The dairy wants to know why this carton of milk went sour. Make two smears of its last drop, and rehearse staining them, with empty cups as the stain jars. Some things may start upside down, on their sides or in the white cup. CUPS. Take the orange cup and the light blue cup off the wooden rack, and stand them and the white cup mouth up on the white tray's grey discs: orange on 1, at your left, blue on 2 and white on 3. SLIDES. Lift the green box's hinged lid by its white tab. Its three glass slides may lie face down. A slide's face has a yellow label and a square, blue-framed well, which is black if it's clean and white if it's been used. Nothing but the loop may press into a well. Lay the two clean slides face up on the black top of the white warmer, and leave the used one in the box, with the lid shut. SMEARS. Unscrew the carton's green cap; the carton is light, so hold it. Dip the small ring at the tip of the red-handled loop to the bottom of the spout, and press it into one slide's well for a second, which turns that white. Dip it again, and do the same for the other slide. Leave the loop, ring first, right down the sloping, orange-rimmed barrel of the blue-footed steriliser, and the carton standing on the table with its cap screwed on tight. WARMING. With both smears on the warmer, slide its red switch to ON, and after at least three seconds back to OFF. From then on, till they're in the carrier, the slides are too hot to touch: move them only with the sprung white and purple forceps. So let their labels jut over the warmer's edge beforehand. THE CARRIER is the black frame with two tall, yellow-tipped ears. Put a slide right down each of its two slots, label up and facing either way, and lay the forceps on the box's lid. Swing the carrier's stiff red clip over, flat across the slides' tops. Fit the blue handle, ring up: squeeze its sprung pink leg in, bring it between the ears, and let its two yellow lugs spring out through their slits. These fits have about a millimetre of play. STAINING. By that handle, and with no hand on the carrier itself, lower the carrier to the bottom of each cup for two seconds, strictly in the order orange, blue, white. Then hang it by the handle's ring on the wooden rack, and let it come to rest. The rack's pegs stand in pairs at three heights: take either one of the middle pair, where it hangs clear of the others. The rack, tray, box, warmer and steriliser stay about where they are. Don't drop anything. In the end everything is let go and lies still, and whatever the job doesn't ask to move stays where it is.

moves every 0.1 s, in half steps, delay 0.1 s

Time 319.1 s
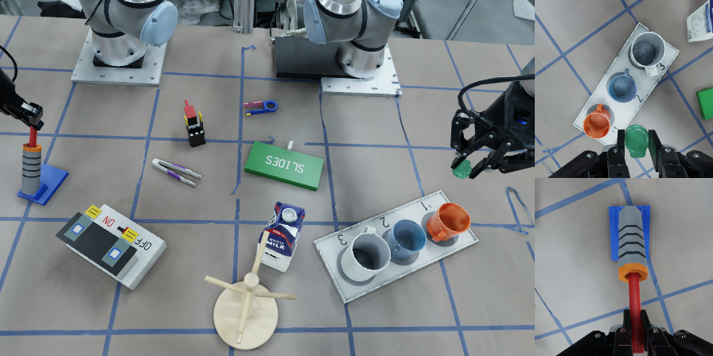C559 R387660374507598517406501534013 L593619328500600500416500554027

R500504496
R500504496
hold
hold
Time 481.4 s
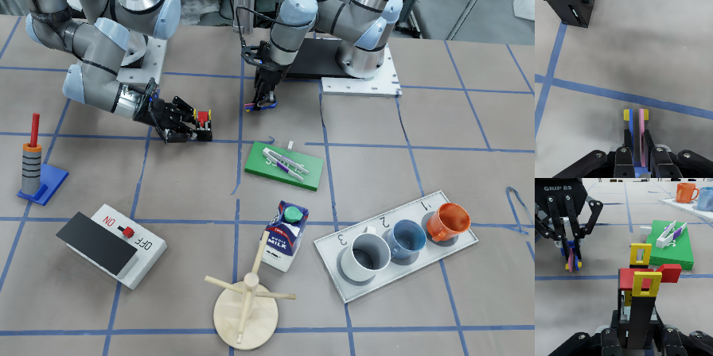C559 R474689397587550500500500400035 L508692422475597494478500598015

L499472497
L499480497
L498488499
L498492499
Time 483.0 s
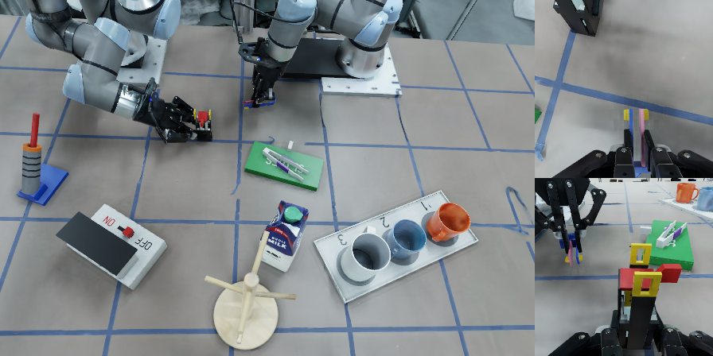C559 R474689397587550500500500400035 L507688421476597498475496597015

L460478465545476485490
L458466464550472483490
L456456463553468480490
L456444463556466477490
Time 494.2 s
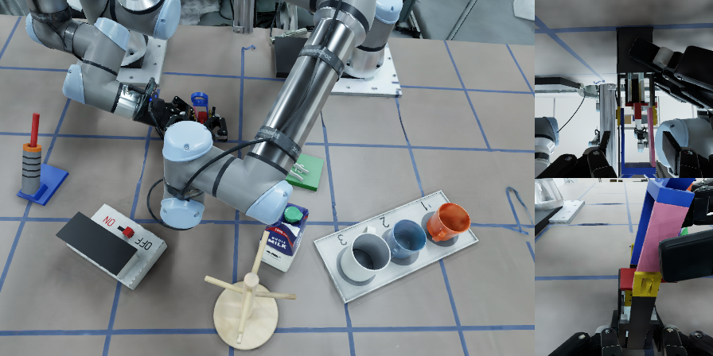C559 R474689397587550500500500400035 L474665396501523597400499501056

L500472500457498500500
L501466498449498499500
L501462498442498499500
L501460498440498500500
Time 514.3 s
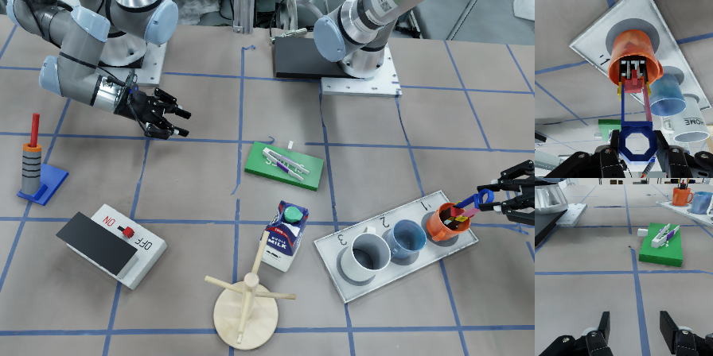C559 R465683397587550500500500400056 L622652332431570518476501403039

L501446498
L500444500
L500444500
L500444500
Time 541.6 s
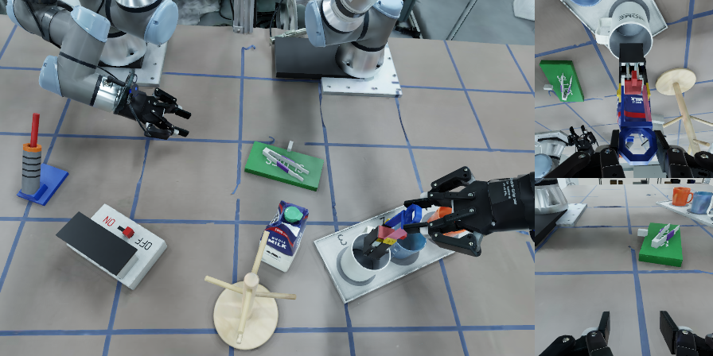C559 R465683397587550500500500400056 L566626308433573516476500403039

L500490500
L502492501
L500494500
hold
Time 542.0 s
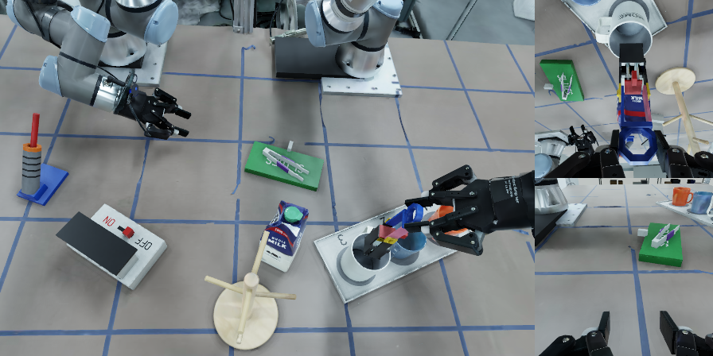C559 R465683397587550500500500400056 L566625308433573516476499403039

hold
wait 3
L482508476
L430522421501496496490
L356542357500494496490
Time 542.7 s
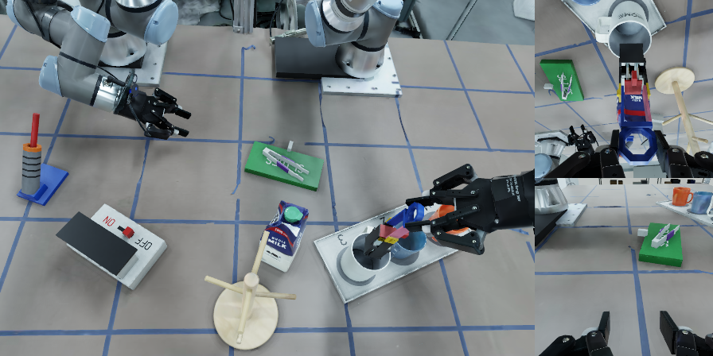C559 R465683397587550500500500400056 L566624308434573516476499403039

L280562310500490496490
L305554341499492497490
L280560351500492500490
L308552388500494500490
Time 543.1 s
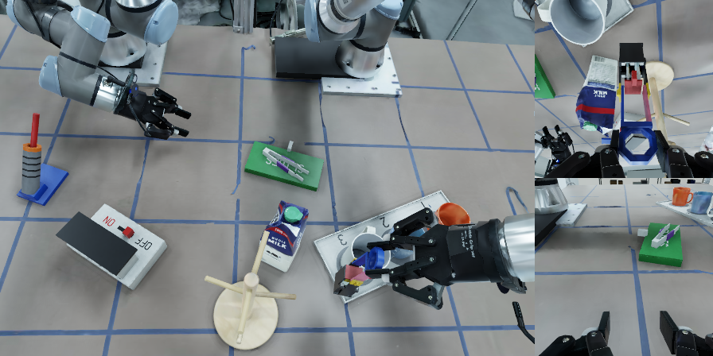C559 R465683397587550500500500400056 L546630289435575513479500402039

L355540421
L403528451
L446518474
L473510487
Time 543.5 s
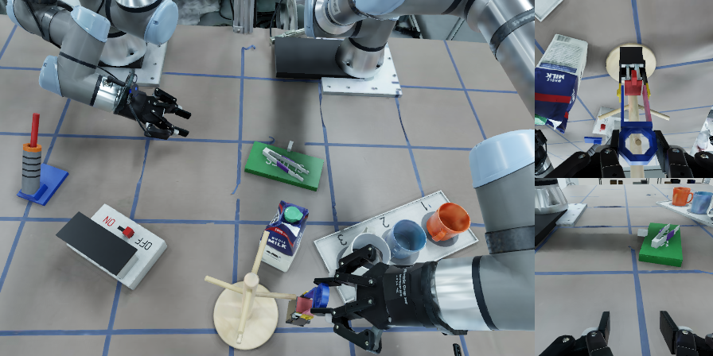C559 R465683397587550500500500400056 L528634278434575512481499402039

L487508495
L494504498
hold
hold
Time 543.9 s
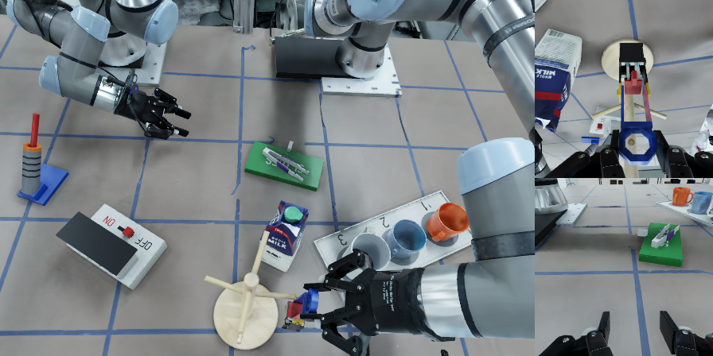C559 R465683397587550500500500400056 L525635277434575512482500402039

L504500501
L504500501
L504500501
L504500501
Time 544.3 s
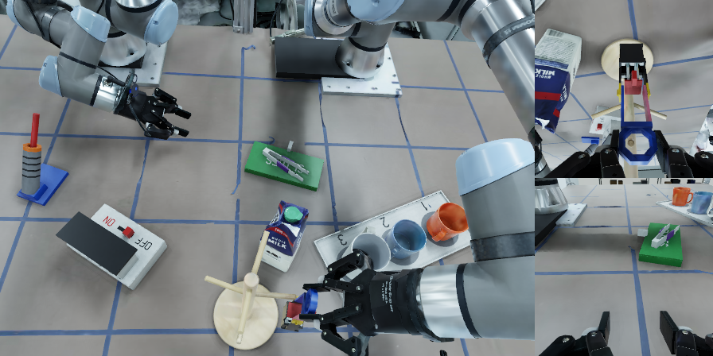C559 R465683397587550500500500400056 L524636277434574512482500402039

L504498501
hold
hold
hold
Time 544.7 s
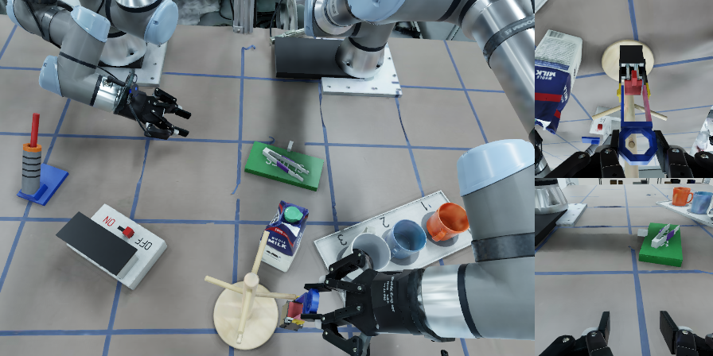C559 R465683397587550500500500400056 L525636277434574512482500402039

hold
hold
hold
hold
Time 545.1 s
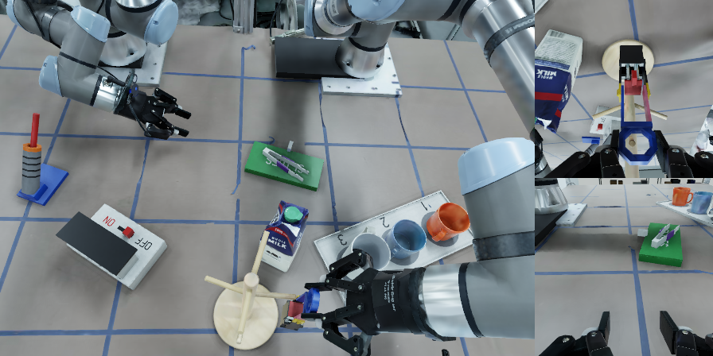C559 R465683397587550500500500400056 L525635277434574512482500402039

hold
hold
hold
hold
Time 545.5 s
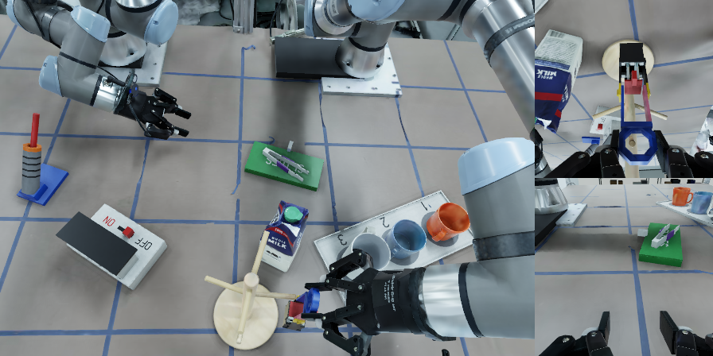C559 R465683397587550500500500400056 L525635277434574512482500402039

hold
hold
hold
hold
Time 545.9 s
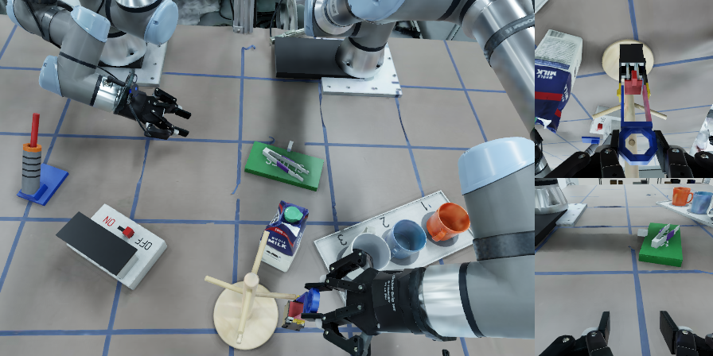C559 R465683397587550500500500400056 L525635277434574512482500402039

hold
hold
hold
hold
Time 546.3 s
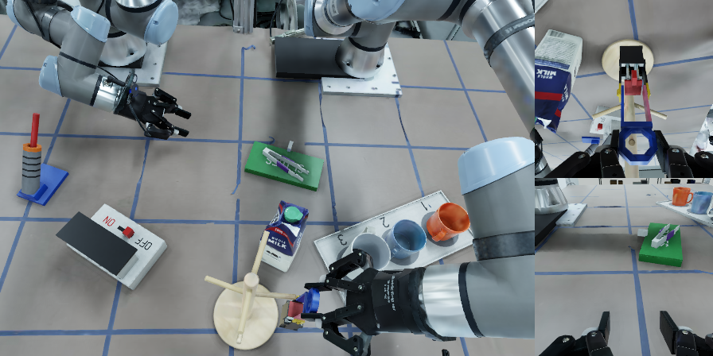C559 R465683397587550500500500400056 L525635277434575512482500402039

hold
hold
hold
hold
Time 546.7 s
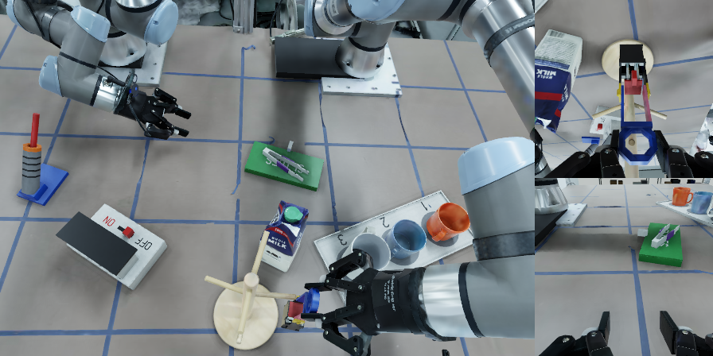C559 R465683397587550500500500400056 L525635277434575512482500402039

hold
hold
hold
hold
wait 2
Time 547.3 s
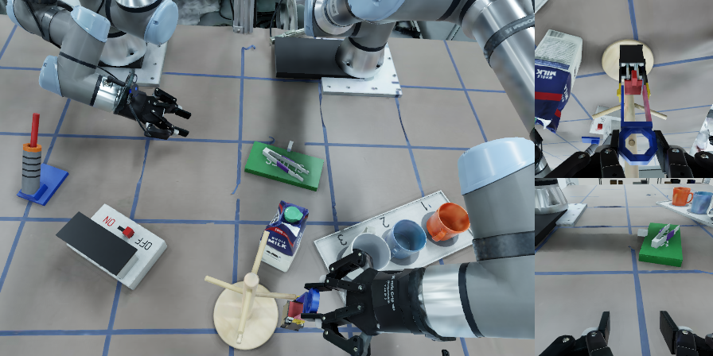C559 R465683397587550500500500400056 L525635277434575512482500402039

hold
hold
hold
hold
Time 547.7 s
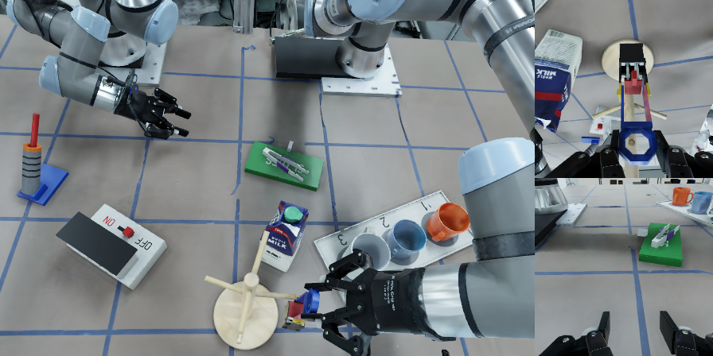C559 R465683397587550500500500400056 L525635277434574512482500402039

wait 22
L491504505498498493490
L481506510498496484490
L471510512496496483490
L465508512497496486490
L463510511497498490490
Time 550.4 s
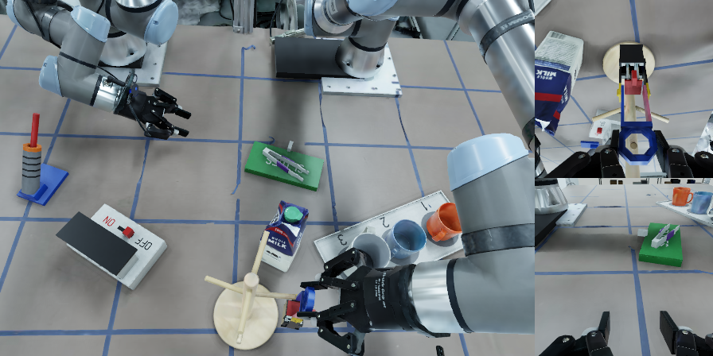C559 R465683397587550500500500400056 L523637278438578511483500401039

L464512509498498493490
L465512508
L467510506
L470508505
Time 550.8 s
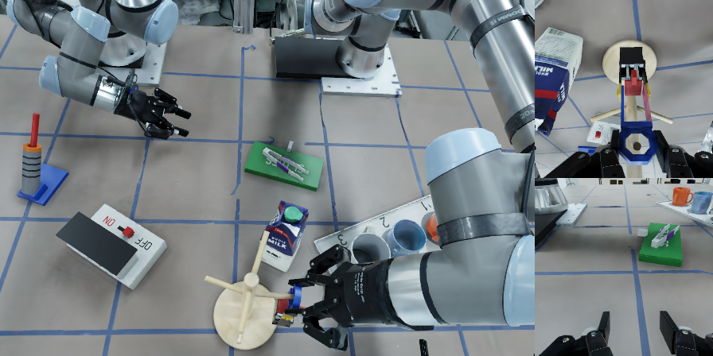C559 R465683397587550500500500400056 L519639279440579510484500401039

L474508505499500497490
L477506504
L480506503
L484504502
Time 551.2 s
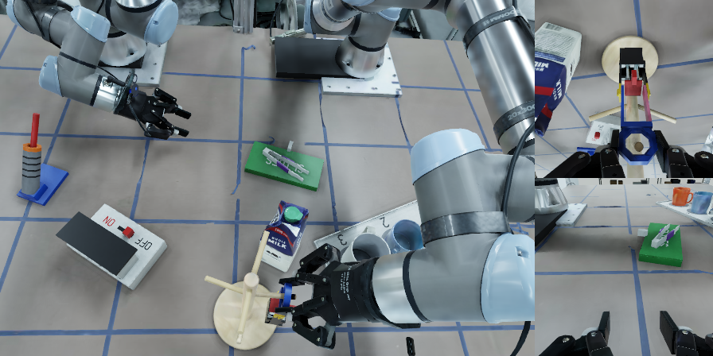C559 R465683397587550500500500400056 L516640280441580510484500401039

L484504502
L486504503
L487504501
L488504502
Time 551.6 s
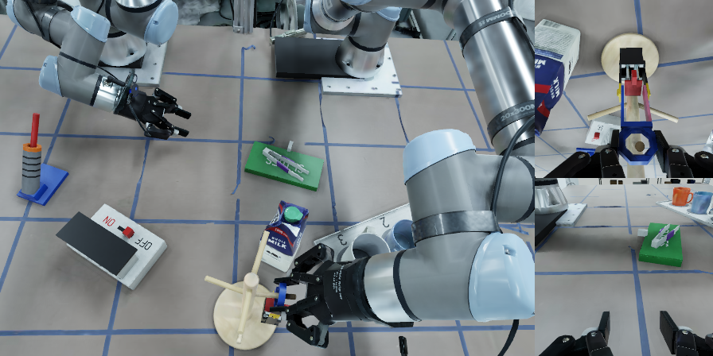C559 R465683397587550500500500400056 L514641280441580510484500401039

L488504502
L489504500
L491504501
L491504501
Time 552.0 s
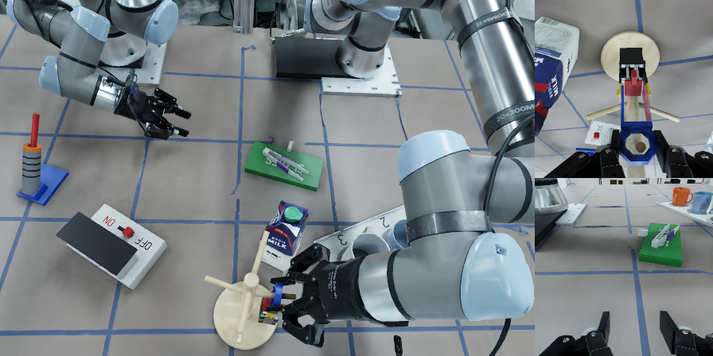C559 R465683397587550500500500400056 L513641280441580510484500401039

L491506501
L491506501
L491506501
L491506501
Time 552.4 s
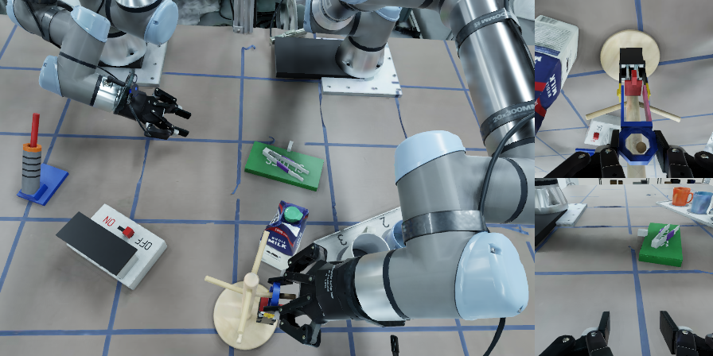C559 R465683397587550500500500400056 L512642280441580510484500401039

L493506502
L493506502
L493506502
L491504501
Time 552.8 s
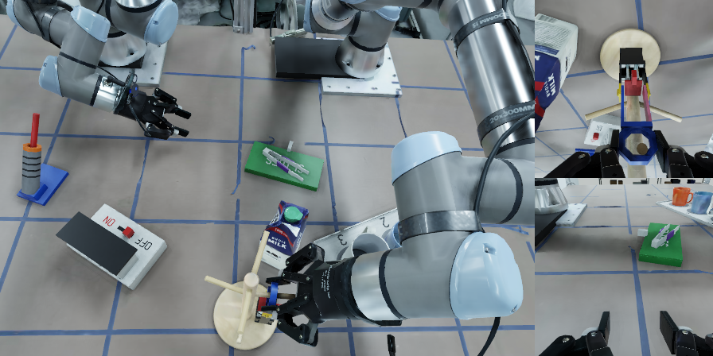C559 R465683397587550500500500400056 L511643281441580510484500401039

L494504500
L494502500
L496502500
L496502499
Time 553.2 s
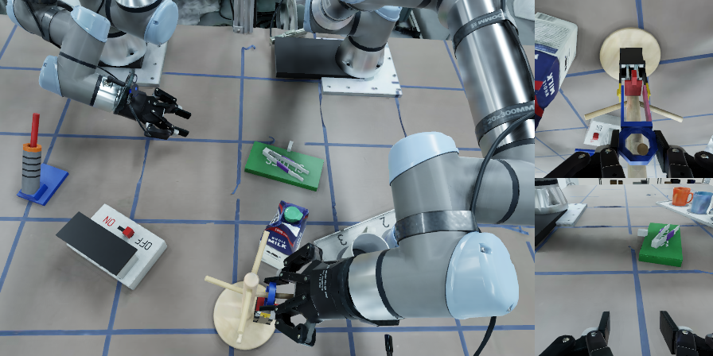C559 R465683397587550500500500400056 L510643281441580510484500401039

hold
hold
hold
hold
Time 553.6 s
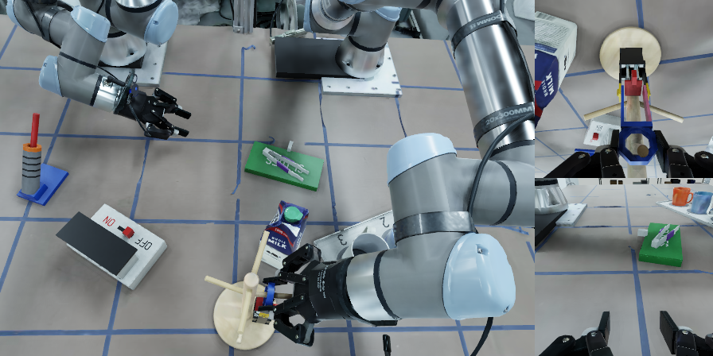C559 R465683397587550500500500400056 L510643281441580510484500401039

hold
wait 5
L501500503498498499518
L501500503498498499518
L501500503498498499518
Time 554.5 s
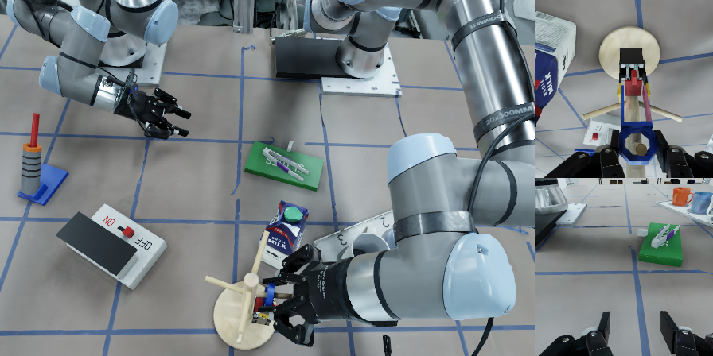C559 R465683397587550500500500400056 L510643280441580509484500401039

L501498503500500500518
L500498500500500500517
hold
hold
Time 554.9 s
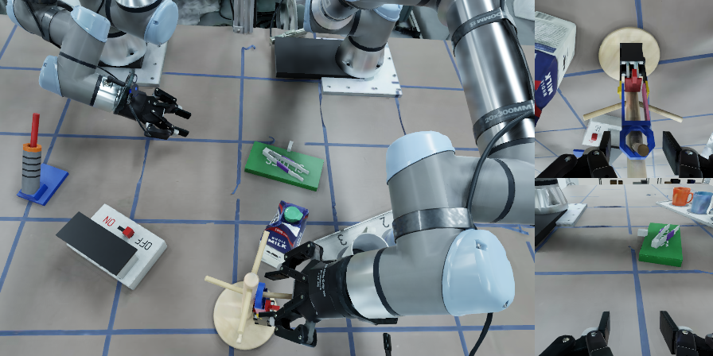C559 R465683397587550500500500400056 L510643281441580509484499401056

hold
L507490498
L514482497
L519478497
L526470495
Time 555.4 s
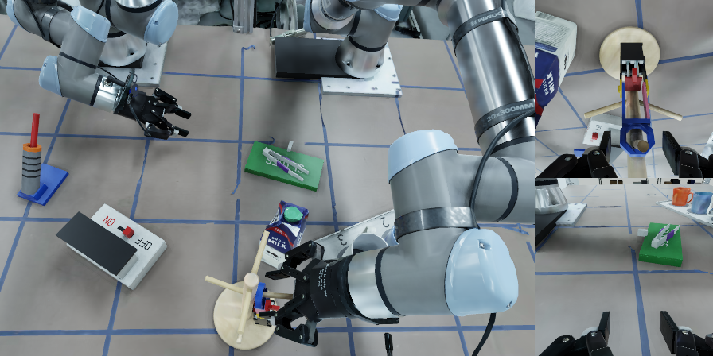C559 R465683397587550500500500400056 L511642281441580509484499401056

L527466496
L527462496
L530460495
L525466497
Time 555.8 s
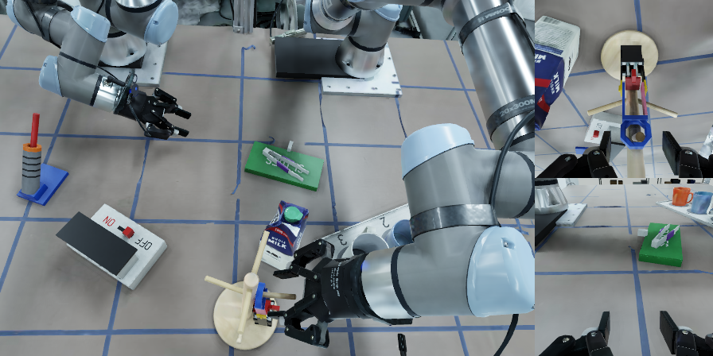C559 R465683397587550500500500400056 L514638280441580509484500401056

L526466495
L526464495
L521470495
L516478498
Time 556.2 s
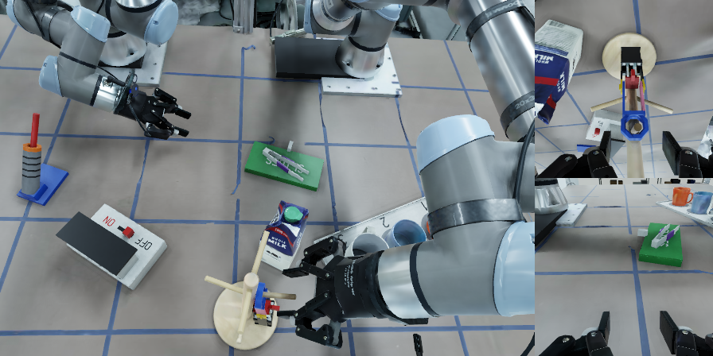C559 R465683397587550500500500400056 L517634280441580509484500401056

L510486497
L504492500
L503496499
hold
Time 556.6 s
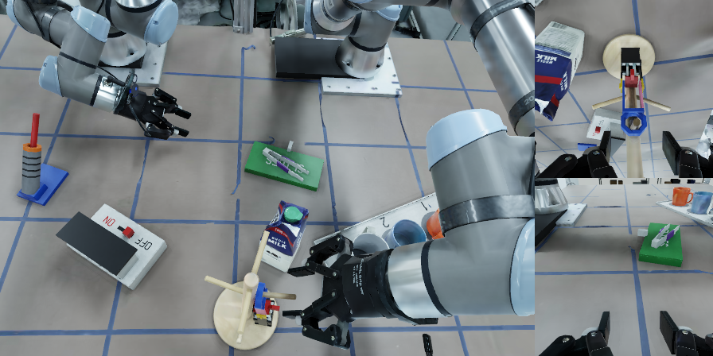C559 R465683397587550500500500400056 L518632279441580509484500401056

hold
hold
hold
hold
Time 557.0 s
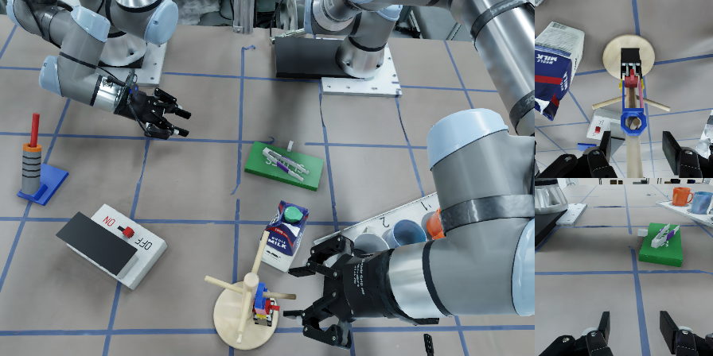C559 R465683397587550500500500400056 L518632279441580509484499401056

hold
hold
hold
hold
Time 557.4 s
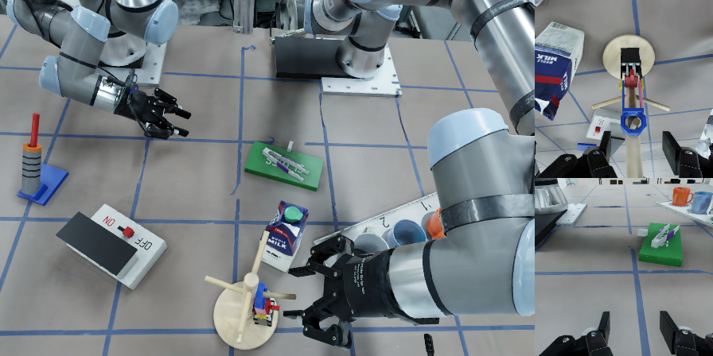C559 R465683397587550500500500400056 L518632279441580509484499401056

hold
hold
hold
hold
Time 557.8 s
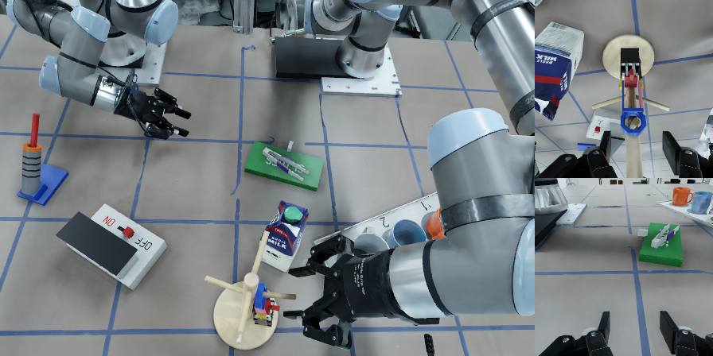C559 R465683397587550500500500400056 L518632279441580509484499401056

hold
hold
hold
hold
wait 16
done
